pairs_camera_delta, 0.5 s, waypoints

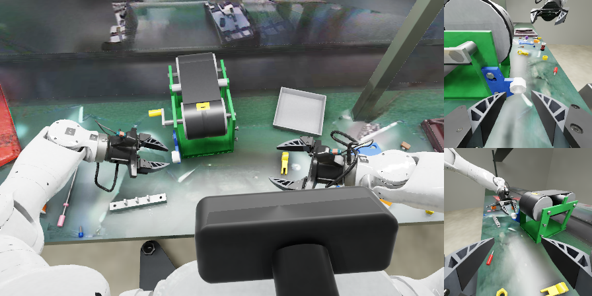R 147 42 784, -89 -9 44, 32 -82 48, 89. L -164 25 884, 86 14 50, 15 85 -51, 55. Camera 872, 0 -50 -87

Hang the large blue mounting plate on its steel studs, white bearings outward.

R: position x=-1 y=+0 z=-1 | L: position x=-20 y=-4 z=-11 rotation rx=+0.9 ry=+0.2 rz=-0.3 grip=+1
